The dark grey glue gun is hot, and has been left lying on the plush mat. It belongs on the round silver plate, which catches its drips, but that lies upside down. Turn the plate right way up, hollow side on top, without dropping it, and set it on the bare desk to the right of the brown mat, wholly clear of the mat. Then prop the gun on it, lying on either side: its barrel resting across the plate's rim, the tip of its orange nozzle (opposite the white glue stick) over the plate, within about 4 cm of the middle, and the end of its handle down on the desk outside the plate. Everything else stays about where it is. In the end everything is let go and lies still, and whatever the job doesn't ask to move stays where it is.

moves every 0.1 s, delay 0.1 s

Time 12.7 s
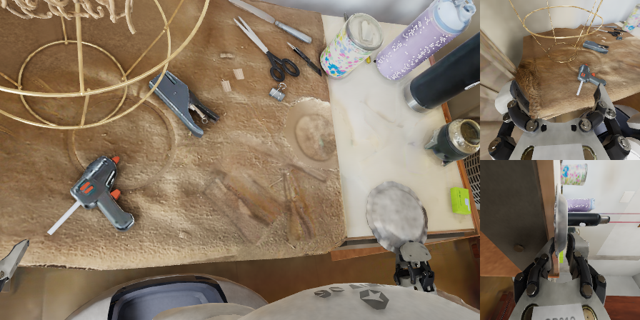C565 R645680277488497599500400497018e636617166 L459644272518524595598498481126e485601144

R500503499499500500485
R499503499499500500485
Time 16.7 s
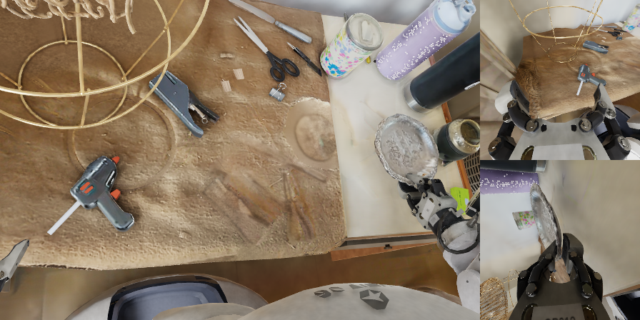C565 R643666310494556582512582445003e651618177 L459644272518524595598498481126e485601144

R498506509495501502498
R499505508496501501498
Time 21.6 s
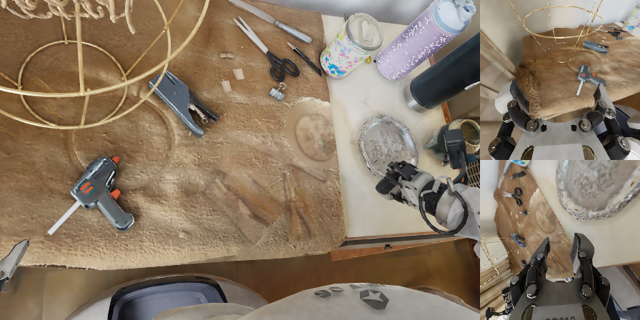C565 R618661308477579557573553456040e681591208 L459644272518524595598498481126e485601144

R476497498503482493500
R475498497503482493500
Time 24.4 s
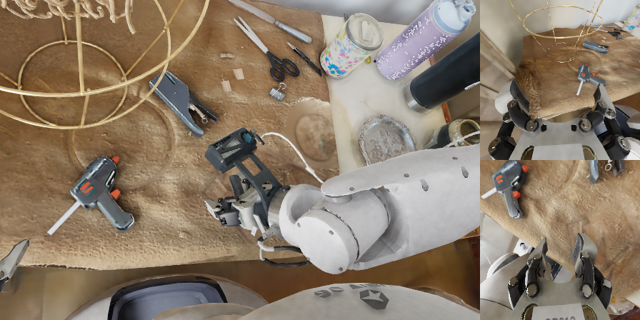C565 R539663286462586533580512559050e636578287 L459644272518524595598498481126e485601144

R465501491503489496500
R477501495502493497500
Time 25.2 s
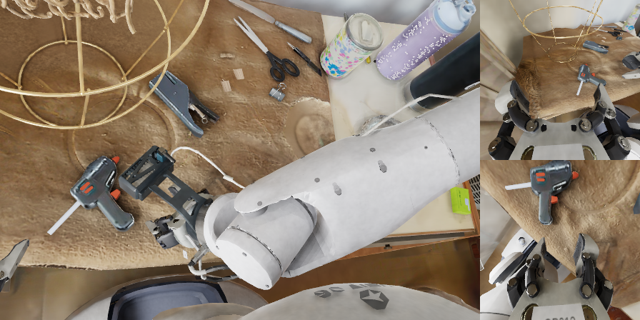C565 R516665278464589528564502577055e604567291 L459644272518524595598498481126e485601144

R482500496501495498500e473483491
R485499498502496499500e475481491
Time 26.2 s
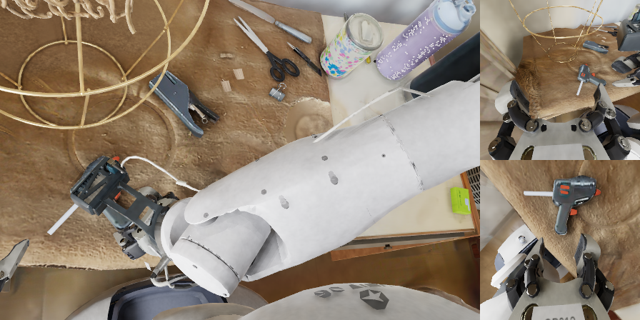C565 R506665275465590525556498583060e588559286 L459644272518524595598498481126e485601144

R499499502
hold
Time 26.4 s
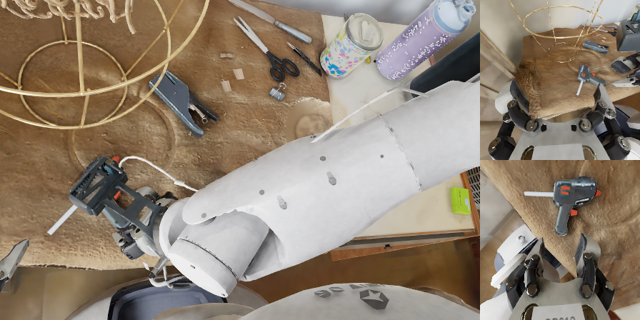C565 R505665275465590525556498583060e587559285 L459644272518524595598498481126e485601144

hold
R496510504501499500494
R493520507501499500494
R493524507500500500494
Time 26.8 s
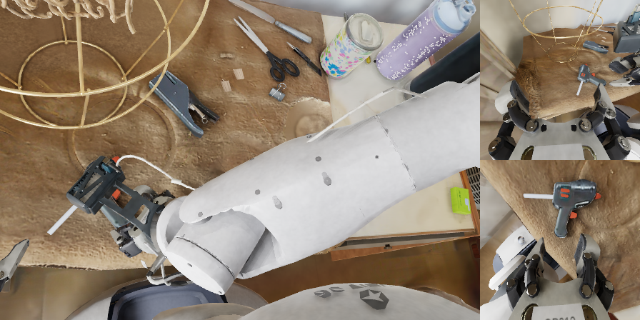C565 R504669276465590526555497584055e586561285 L459644272518524595598498481126e485601144

R493523507
R493521506
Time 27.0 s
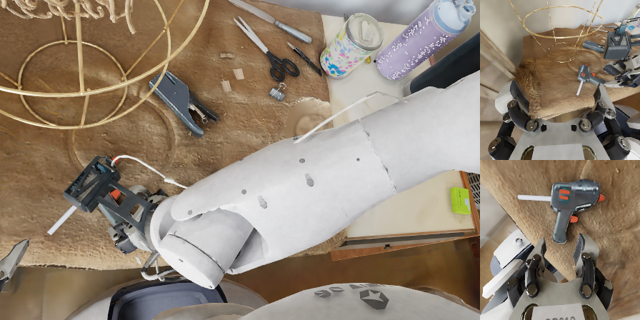C565 R502673278465590526555498584053e584564285 L459644272518524595598498481126e485601144

R493519505
R495513503e499519502
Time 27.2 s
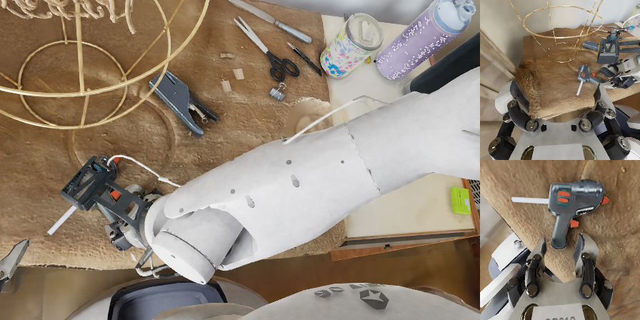C565 R501676279465590526555498584053e583566285 L459644272518524595598498481126e485601144

R497508501e503516503
R499504499499501500460
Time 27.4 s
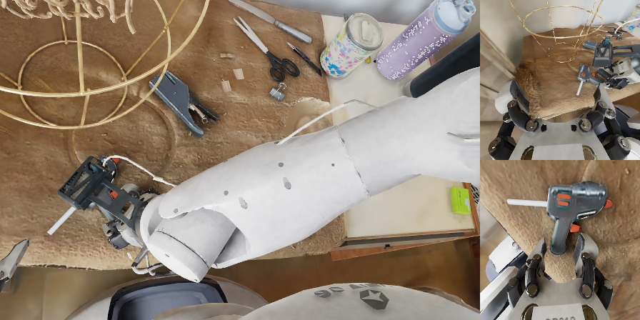C565 R501679280465590526554497584053e582569285 L459644272518524595598498481126e485601144

R499501500500500500460
R499500500500500500460
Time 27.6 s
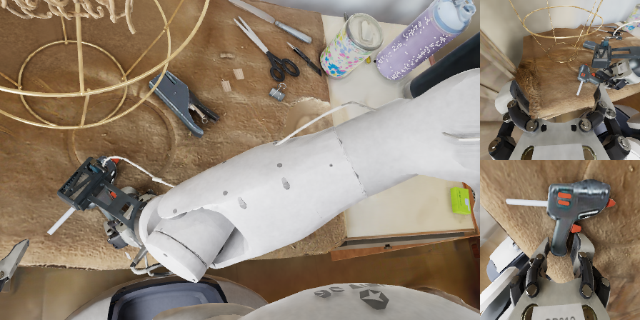C565 R500679279465590526555497584037e582571286 L459644272518524595598498481126e485601144

R500500500500500500468
R500500500500500500468
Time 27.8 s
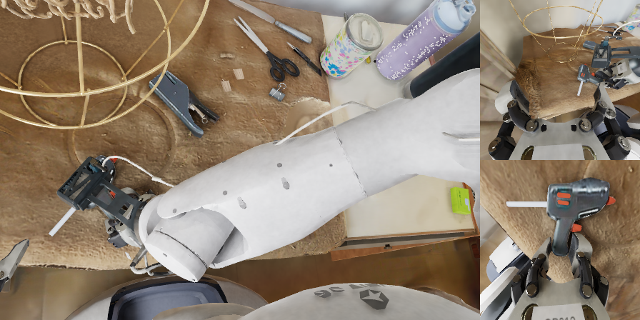C565 R500679280465590526555497584033e582571286 L459644272518524595598498481126e485601144

R500500500500500500468
R500488500
R501477500
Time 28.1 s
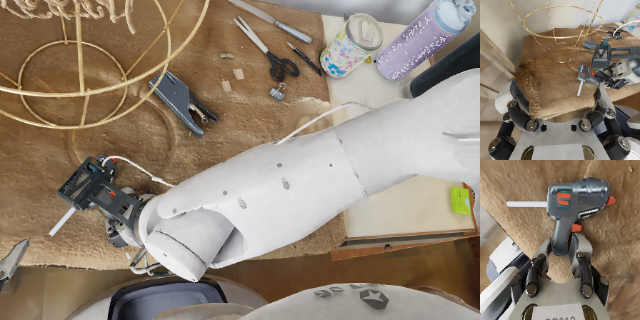C565 R500679279465590526554497584033e583570286 L459644272518524595598498481126e485601144

R508468505
R518466508
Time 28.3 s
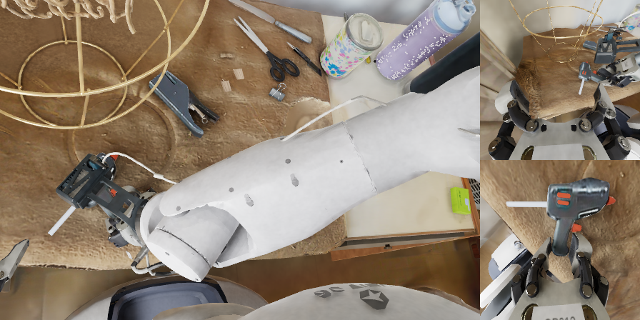C565 R501674279465590526554497584033e585566286 L459644272518524595598498481126e485601144

R513479507e520487505
R504492502e509498503
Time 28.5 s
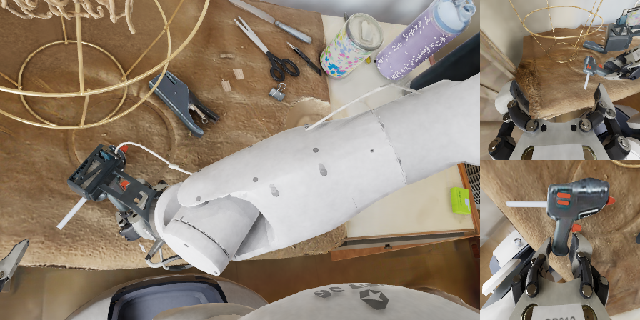C565 R505668281465590526554497584033e589562287 L459644272518524595598498481126e485601144

R500499498
hold
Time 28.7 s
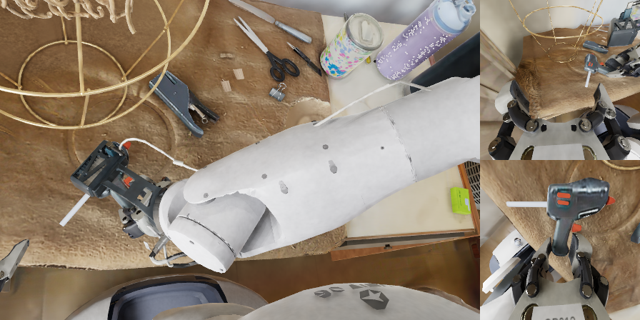C565 R505667282465590526554497584033e590562287 L459644272518524595598498481126e485601144

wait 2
R515499502
R530498505501500501490
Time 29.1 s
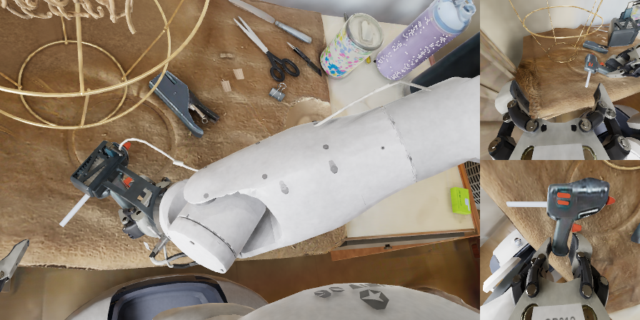C565 R506667281465590526554497584033e591561287 L459644272518524595598498481126e485601144

R537498508
R524499505502500499490
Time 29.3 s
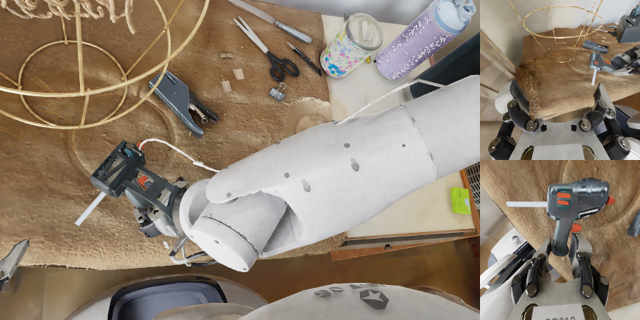C565 R514666282464589527555497584033e597560288 L459644272518524595598498481126e485601144

R524498505
R530497506502499500490
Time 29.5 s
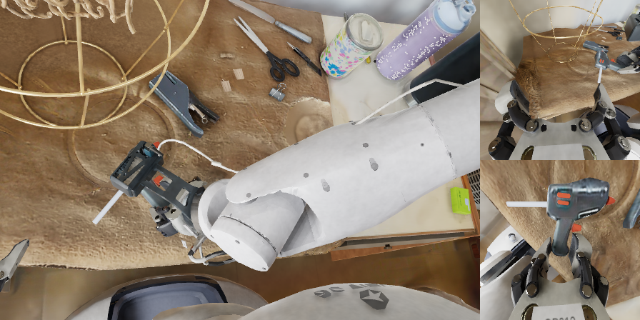C565 R517666283465589527555496584033e601559289 L459644272518524595598498481126e485601144

R538498509
R524498505501499500490
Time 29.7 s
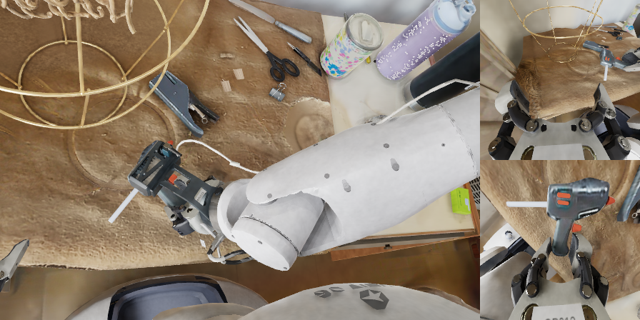C565 R524666284464589528554495584033e605557289 L459644272518524595598498481126e485601144

R524498506502500500490
R530497506
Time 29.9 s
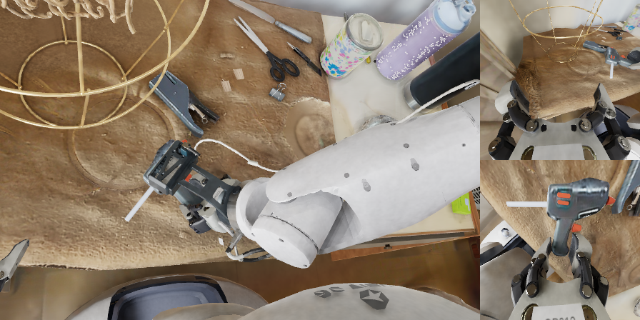C565 R529665285464589529554494584033e610555289 L459644272518524595598498481126e485601144

R538498508502500500490
R524498505
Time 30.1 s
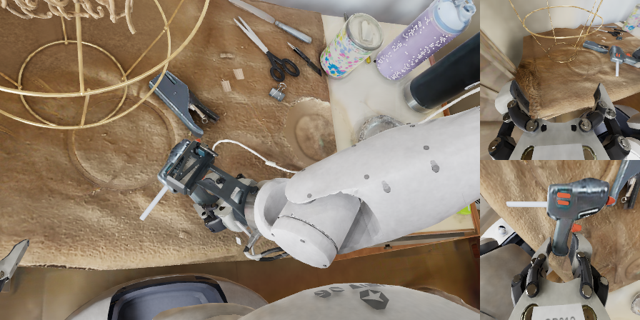C565 R535665286464588530554494584033e615553288 L459644272518524595598498481126e485601144

R525499505
R530498506502499500490
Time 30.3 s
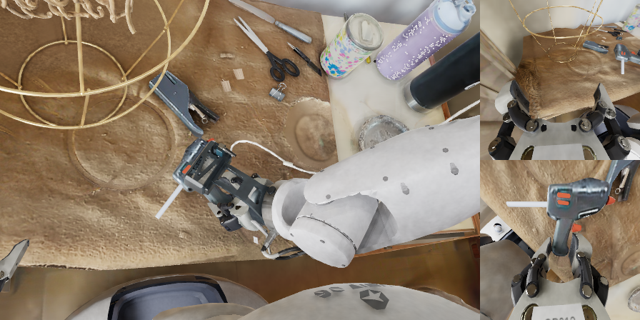C565 R541664286464588530553493584033e619551287 L459644272518524595598498481126e485601144

R538498508
R525499504
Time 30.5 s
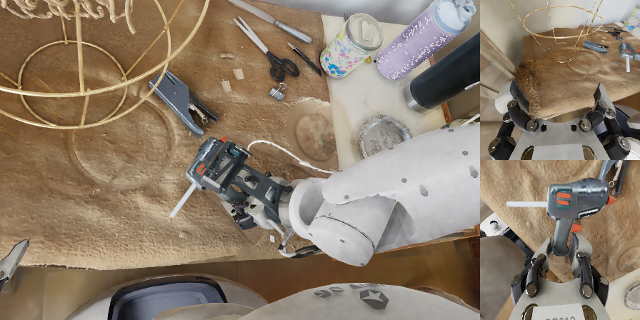C565 R549664287464588531553492585033e625549285 L459644272518524595598498481126e485601144

R525499505502500500490
R531498506
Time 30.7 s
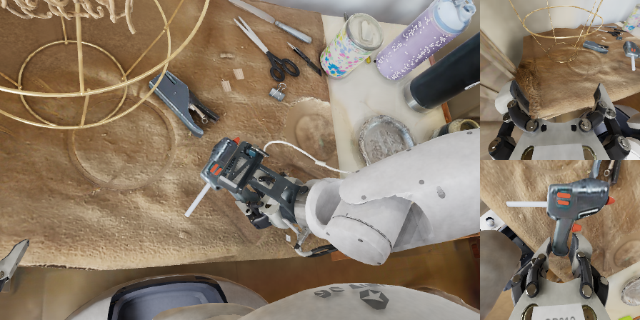C565 R552664288464588532553491585033e628547284 L459644272518524595598498481126e485601144

R539500506502500499490
R525499505
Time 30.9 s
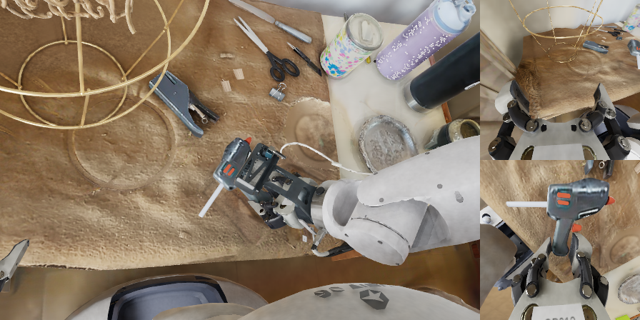C565 R559664289463587533552490585033e632545281 L459644272518524595598498481126e485601144

R525500503e522496490
R531499505502500501490e528495486
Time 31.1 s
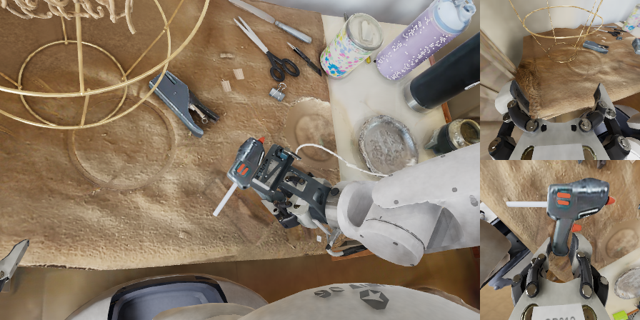C565 R564664289464587533552489585033e636544279 L459644272518524595598498481126e485601144

R539501505
R526501503
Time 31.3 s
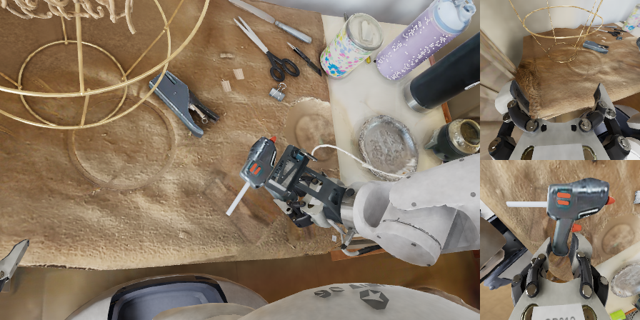C565 R572664290463586534551488585033e642543276 L459644272518524595598498481126e485601144

R526500504501501499490
R531500504502499500490
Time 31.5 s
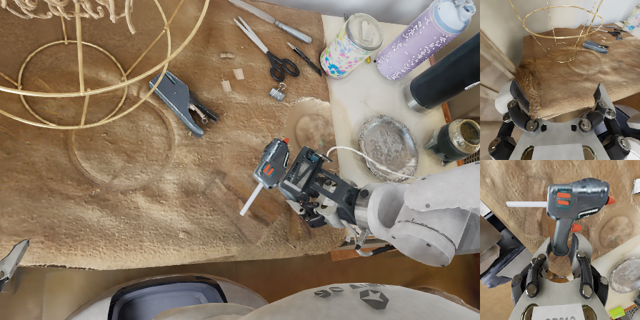C565 R575664290463586535552488585033e644541273 L459644272518524595598498481126e485601144

R539501504e523493480
R527501503e517497486
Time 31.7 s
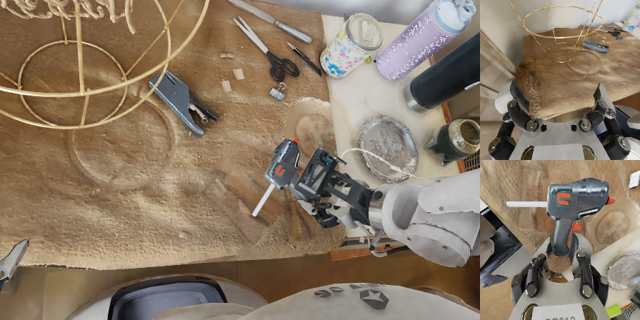C565 R582664291463586535550487585033e647540270 L459644272518524595598498481126e485601144

R526501503502502500490
R531502503
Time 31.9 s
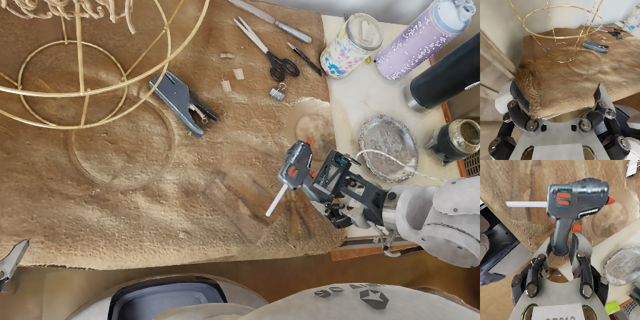C565 R587664291463585536551486585033e651539267 L459644272518524595598498481126e485601144

R539504502501501499490
R527502504
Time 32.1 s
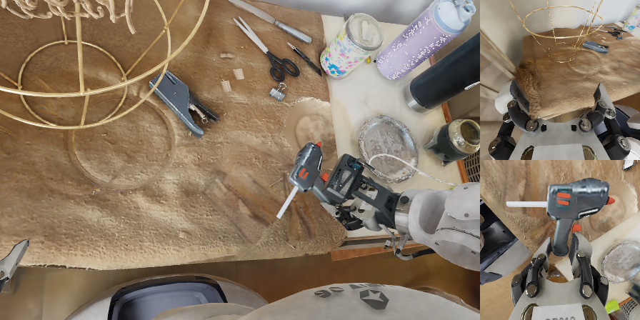C565 R593665291462585537551486585033e653538264 L459644272518524595598498481126e485601144

R527501504502501500490
R532502503
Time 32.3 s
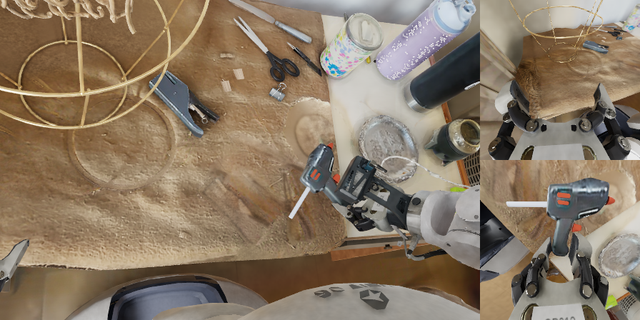C565 R599665291462584538550485585033e654536262 L459644272518524595598498481126e485601144

R541504504502501499490
R528502504
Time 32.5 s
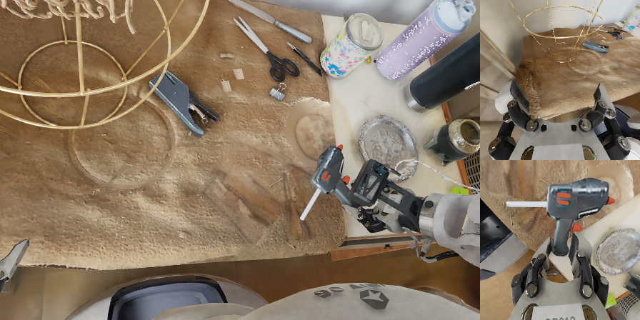C565 R605666291462584538550484585033e655536260 L459644272518524595598498481126e485601144

R527503503
R532503503502500500490
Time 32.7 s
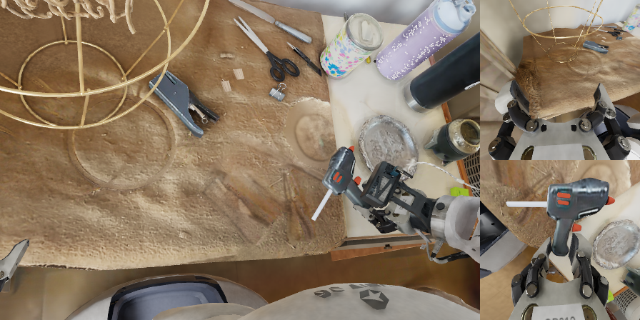C565 R610666291462584539550483585033e655535259 L459644272518524595598498481126e485601144

R540504504
R527502502
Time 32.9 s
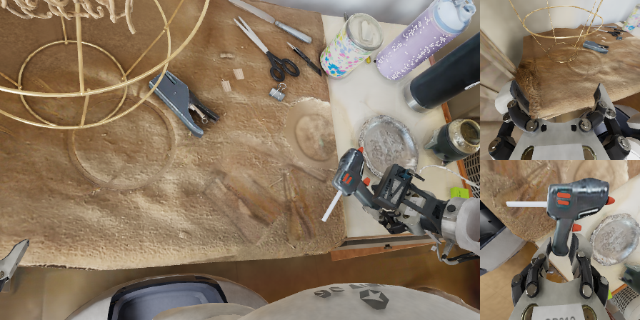C565 R617667291462583540550482585033e656535258 L459644272518524595598498481126e485601144

R527503503502500499490
R531504502
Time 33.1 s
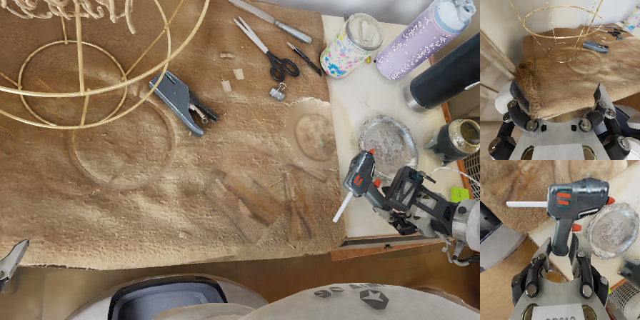C565 R622667291462583541550481585033e656535257 L459644272518524595598498481126e485601144

R536506502502501499490
R528505502
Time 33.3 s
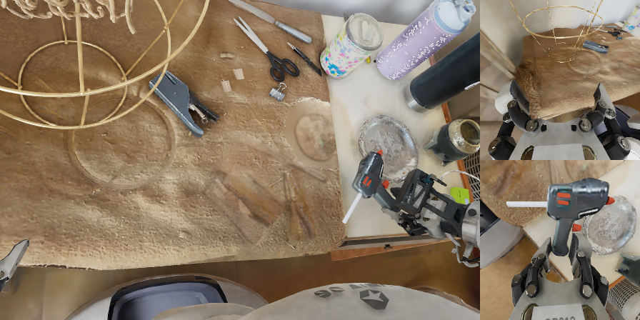C565 R629669291462582542549480584033e658536257 L459644272518524595598498481126e485601144

R520508501
R515510501
